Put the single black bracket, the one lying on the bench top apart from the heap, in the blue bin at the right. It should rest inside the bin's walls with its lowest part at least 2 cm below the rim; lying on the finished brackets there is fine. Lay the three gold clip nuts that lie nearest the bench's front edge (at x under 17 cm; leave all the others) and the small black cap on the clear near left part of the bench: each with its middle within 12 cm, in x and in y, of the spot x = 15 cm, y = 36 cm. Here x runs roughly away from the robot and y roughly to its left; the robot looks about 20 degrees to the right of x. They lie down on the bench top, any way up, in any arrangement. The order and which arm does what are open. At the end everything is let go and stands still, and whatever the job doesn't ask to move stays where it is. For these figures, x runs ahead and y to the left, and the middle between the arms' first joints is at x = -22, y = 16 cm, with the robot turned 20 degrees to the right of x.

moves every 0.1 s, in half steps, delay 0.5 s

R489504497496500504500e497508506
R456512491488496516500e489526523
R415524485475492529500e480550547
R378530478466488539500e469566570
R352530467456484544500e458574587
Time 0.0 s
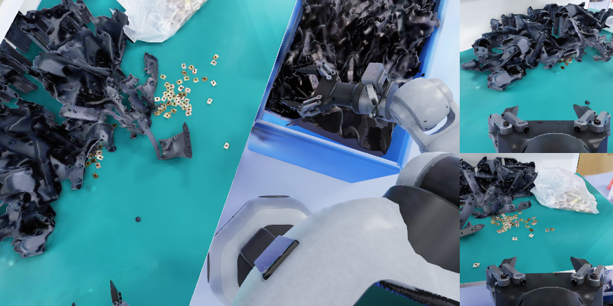C578 R537697333428557539546498589090e641659231 L428700215459559570586499551090e532649111

R339526457452480542500e447574602
R340524453454476537500e441566609
R353524451457476528500e438554609
R373522457461478521500e440540603
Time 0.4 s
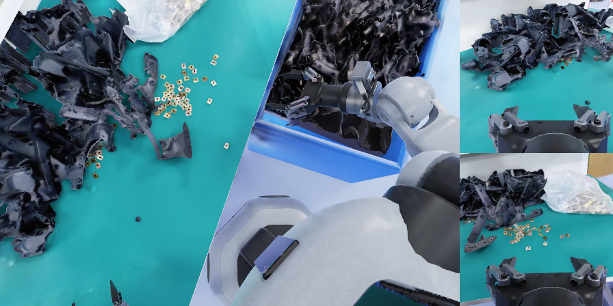C578 R521701330416547526540521589090e637666240 L428700215459559570586499551090e532649111

R400522466468480514500e447526590
R429520476478486506500e459516572
R459514488487492502500e474508545
R484508496494496500500e489502517
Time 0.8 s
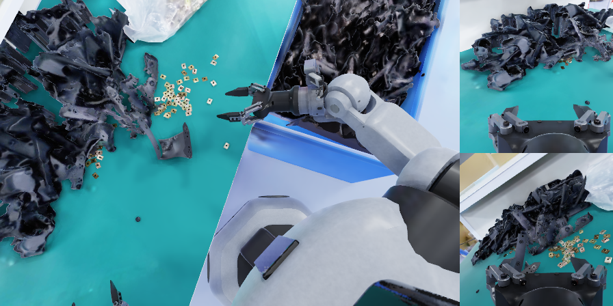C578 R488704320403525499515559580090e627679259 L428700215459559570586499551090e532649111

R497504500
hold
hold
hold
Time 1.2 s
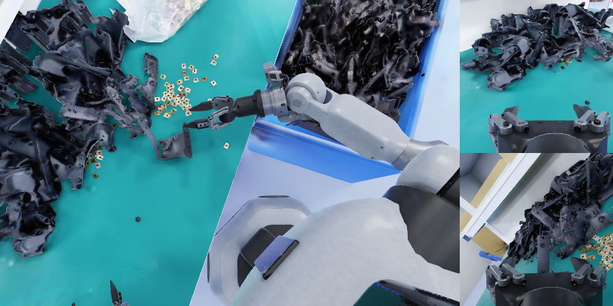C578 R472707314403517485502572569090e619684273 L428700215459559570586499551090e532649111

R472506495500500500472
R443512490500500500472
R439510486500500500481e467510532
R440512487e470504540
R437516487
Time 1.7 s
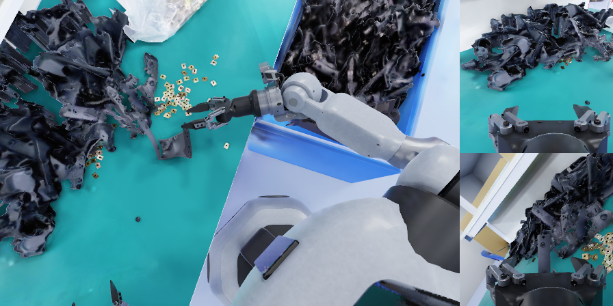C578 R472707314403517485502573568090e616685275 L428700215459559570586499551090e532649111

R440512487
R439512489
R433514489e451510528
R439512489e458504532
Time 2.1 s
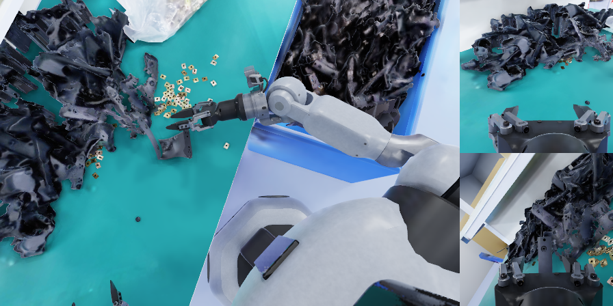C578 R460710312403518485503573569063e610687278 L428700215459559570586499551090e532649111

R472508495500498500460
R493502499500500500460
R499500501500500500460
R500498500501500501467
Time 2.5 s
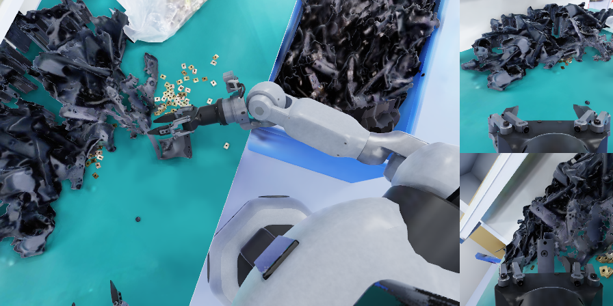C578 R447712309403517485503573568063e602690282 L428700215459559570586499551090e532649111

R500498500501500501470
R500500500500500500470
R500500500500500500470
R509470503
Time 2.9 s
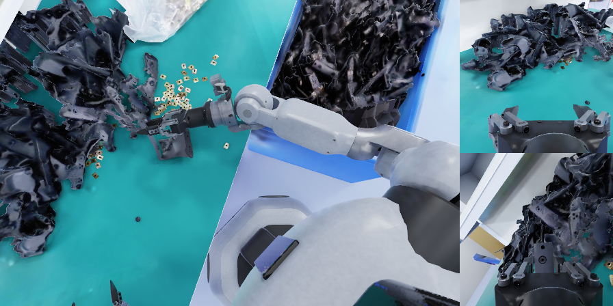C578 R444713309403518485502573568031e598690285 L428700215459559570586499551090e532649111

R517440505
R536414515
R550410517e563460538
R557410521e572446549
R557412516
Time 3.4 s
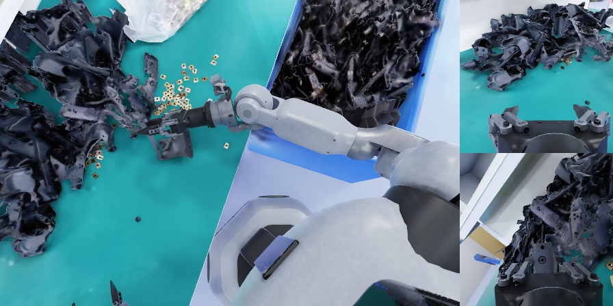C578 R445710309403518484503573568031e601688286 L428700215459559570586499551090e532649111

R534448505
R510480501e514486511
Re506492508
hold
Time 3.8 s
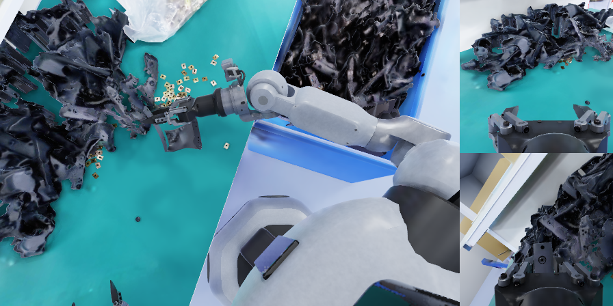C578 R453695313403518485503573568031e608684290 L428700215459559570586499551090e532649111

R499496499
R499496499
hold
hold
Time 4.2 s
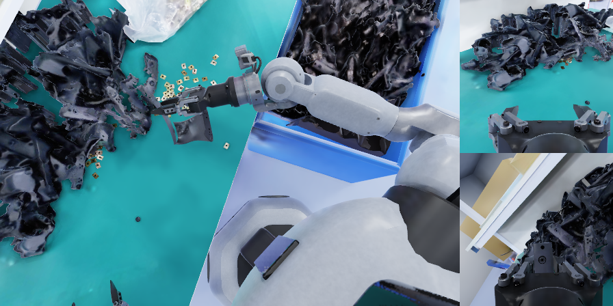C578 R458689314403518484502573568031e615679293 L428700215459559570586499551090e532649111

R513508518497504500490e508496497
R550532567494512497490e532484492
R605562630491522495490e560464486
R659576681490530493490e582446484
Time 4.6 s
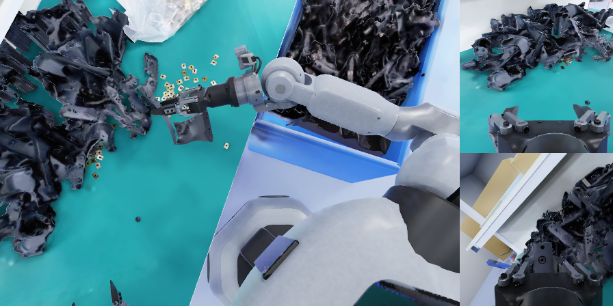C578 R458688313403517484502573569031e616678293 L428700215459559570586499551090e532649111

R702566706493536493490e587430484
R726538709500536494490e586420488
R725506690506532497490e575416494
R704478660510528498490e559422499
R659468618510520498490e541438500
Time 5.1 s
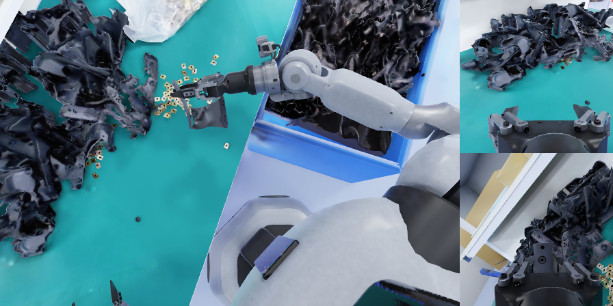C578 R476696335402517495511577563031e625671291 L428700215459559570586499551090e532649111

R597474570507512498490e524460501
R540492530501506499490e510484501
R511500505
R504502501
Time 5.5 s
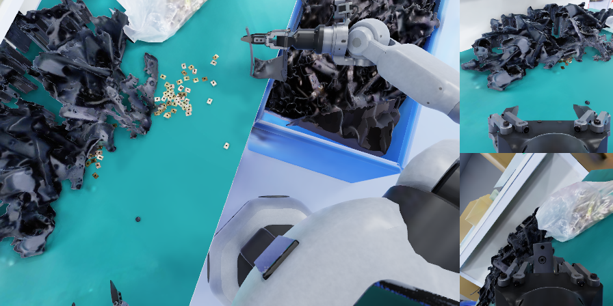C578 R520697373403517518525575562031e639658290 L428700215459559570586499551090e532649111

hold
hold
R526534516500510497490e498514487
R588622550497534489490e489548456
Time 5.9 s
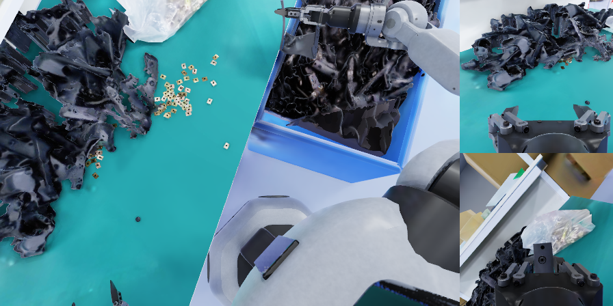C578 R532694382404517523528573562031e644651290 L428700215459559570586499551090e532649111

R659736562490560479490e473586421
R614672531488540486490e479560444
R624708491484542482490e467564436
R655772459482554472490e446584415
R610720436477538481490e460558432
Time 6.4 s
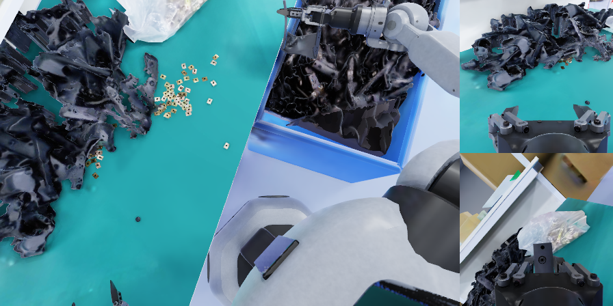C578 R539703387408520533537571559031e642655286 L428700215459559570586499551090e532649111

R570664426481526485490e465542450
R554620449491520486490e467534465
R533594443487512493490e478522471
R511518491
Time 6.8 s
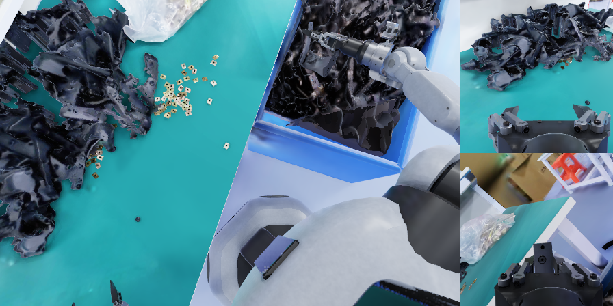C578 R569753388431539561566567533031e636669273 L428700215459559570586499551090e532649111

R502492510
hold
hold
R501504501
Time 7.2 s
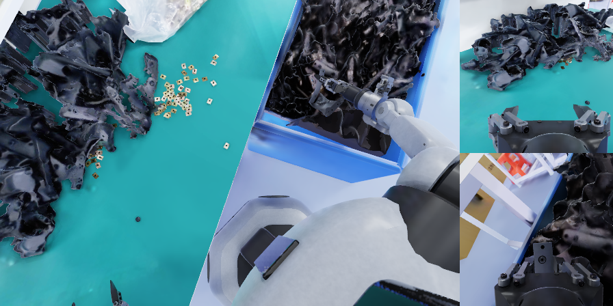C578 R579779374443551565575564516031e630677263 L428700215459559570586499551090e532649111

R501510501
R500512500
R501514499
R501514499
R501514499
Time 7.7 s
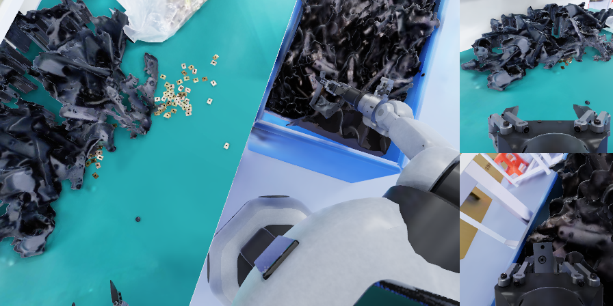C578 R579778375443550565575564516031e629678263 L428700215459559570586499551090e532649111

R500514497
R500516497
R500516497
R501514499
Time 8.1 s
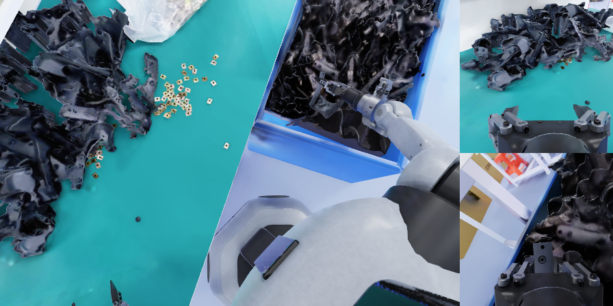C578 R579780376443550565575564516031e628679264 L428700215459559570586499551090e532649111

R500514497
R500516497
R500518494
R501520493
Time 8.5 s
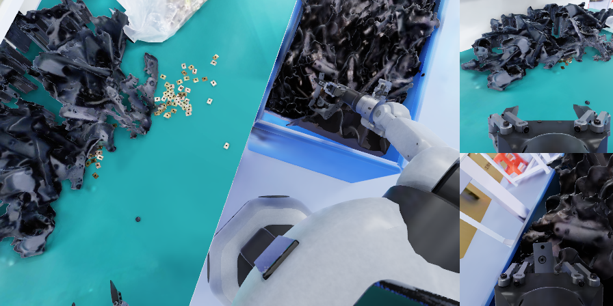C578 R579783376443550565575564516031e626680265 L428700215459559570586499551090e532649111

R500500500500500500490
R500500500
hold
hold
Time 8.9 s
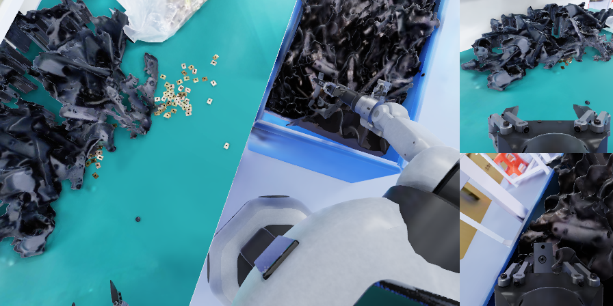C578 R579784377443549566575564517031e625681266 L428700215459559570586499551090e532649111

R501500499500500500533
R501500499500500500533
R519462477500500500528
R539424457500500500510
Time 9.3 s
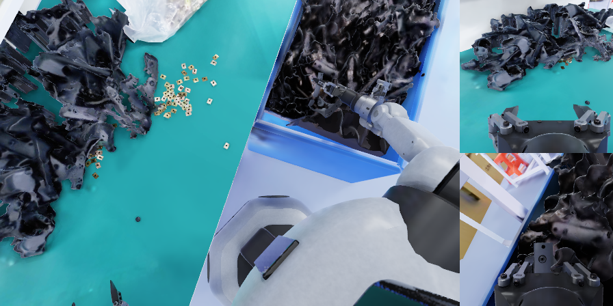C578 R579784377443549566575564517030e624681267 L428700215459559570586499551090e532649111

R503408470
R453402497
R425392509507490490500
R432396507511482474500
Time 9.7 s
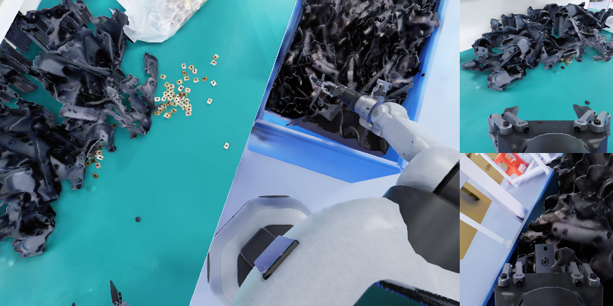C578 R580781376443549566575565517060e627679264 L428700215459559570586499551090e532649111

R432394507512478470467
R431394506512478470467
R432398505512480470477
R431396506512480470494
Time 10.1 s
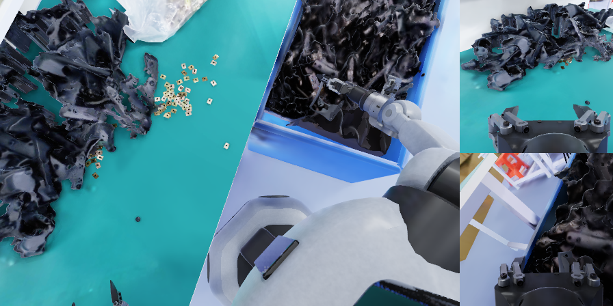C578 R577764373445552565577561518061e637670256 L428700215459559570586499551090e532649111

R431396506512478470500
R432396507512478470500
R434398506512480470500
R434396506512480470500e514446596
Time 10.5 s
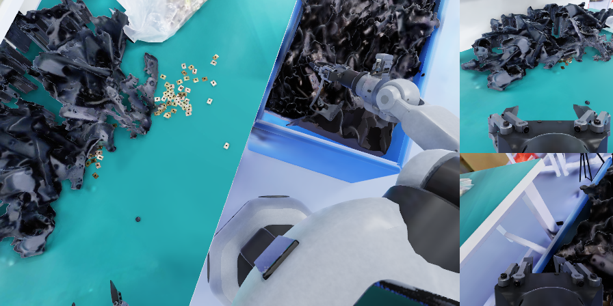C578 R565744375449560562586539533029e644661258 L428700215459559570586499551090e532649111

R455434504507488484500e512454569
R482480496501494496500
R501506496
R501504499
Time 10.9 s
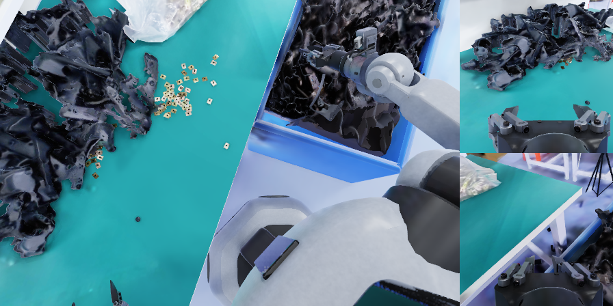C578 R553725376456567560587515547029e648654268 L428700215459559570586499551090e532649111

hold
hold
R497504497e500502500
R486510492e494510503
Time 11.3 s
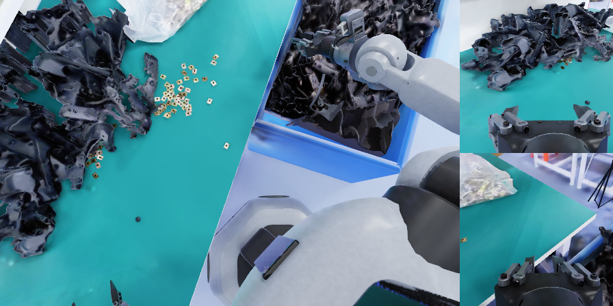C578 R548716377457568559585508552029e649650277 L428700215459559570586499551090e532649111

R467518485499502501500e486520509
R447524477e479530516
R430526466499502504500e471538522
R417526460e464542526
R407526450497500503500e457544534
R398520445e451544539
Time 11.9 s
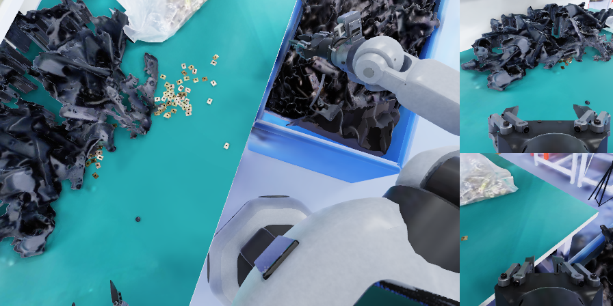C578 R545718376458569559586508551029e647652278 L428700215459559570586499551090e532649111

R395514439497496500500e446542542
R399508435e443538545
R405502434501496499500e442532547
R412500433503494497500e442528547
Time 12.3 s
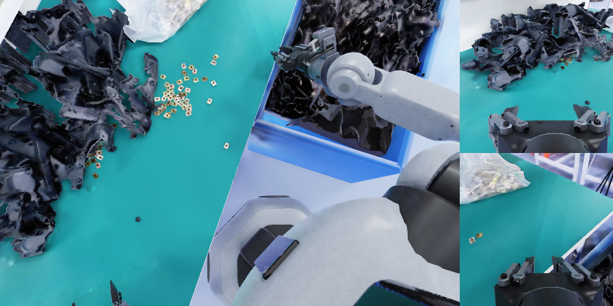C578 R528725367459569560587509549029e639660285 L428700215459559570586499551090e532649111

R422494437503492497500e443522545
R438492444504494496500e447514544
R451490450504494496500e451510539
R461492457504494496500e460508531
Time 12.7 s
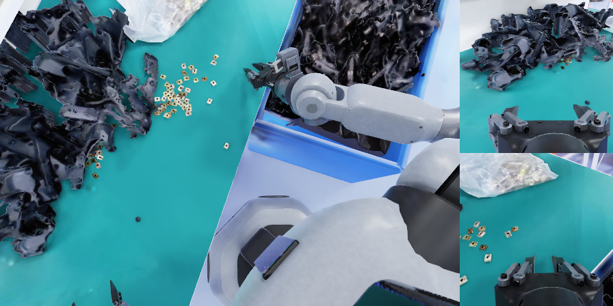C578 R511727357459570559586507550029e630667293 L428700215459559570586499551090e532649111

R472492471e469504523
R481494482501498499500e481502515
R491496492e492502506
R496498496
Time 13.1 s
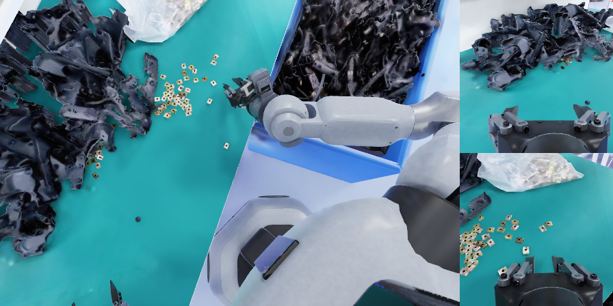C578 R499726345460569560584503554029e620670301 L428700215459559570586499551090e532649111

hold
hold
hold
R490510513
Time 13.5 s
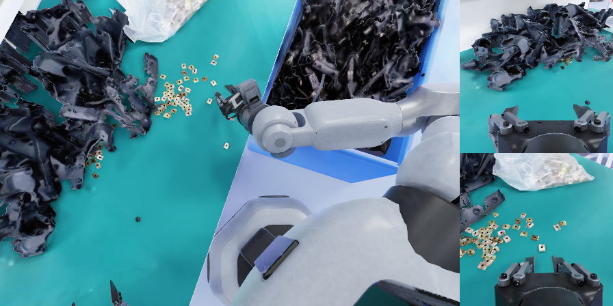C578 R495725342460569560584500555029e615671305 L428700215459559570586499551090e532649111

R484518526
R485520533
R488518527
R491514521
R495512517
R495510514
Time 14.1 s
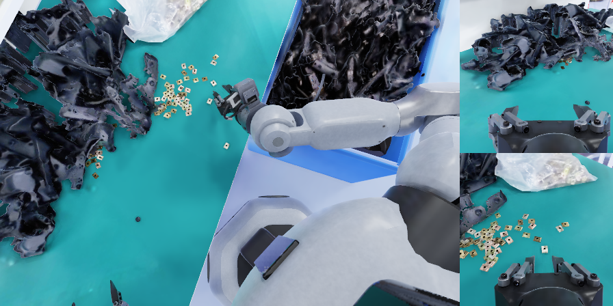C578 R493726344460569560583501555029e614672305 L428700215459559570586499551090e532649111

R497508509
R499508504
R501512501
R501512501
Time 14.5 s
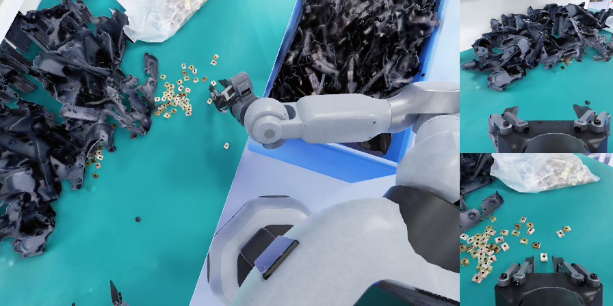C578 R491729348460569560583501555029e611672306 L428700215459559570586499551090e532649111

R501514501
R503512500500500500471
R503510500500500500471
R504508498499500499482
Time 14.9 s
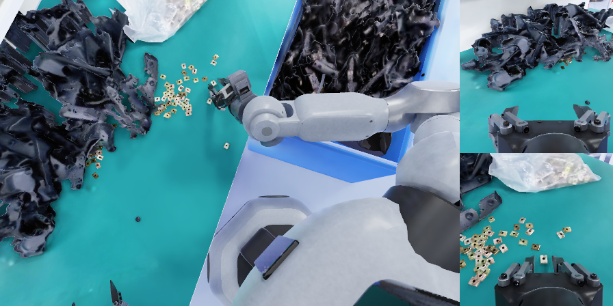C578 R490730349460569560583500555029e611673306 L428700215459559570586499551090e532649111

R506508500499500499492
R506508500499500499492
R506508500500500497492
R506508500
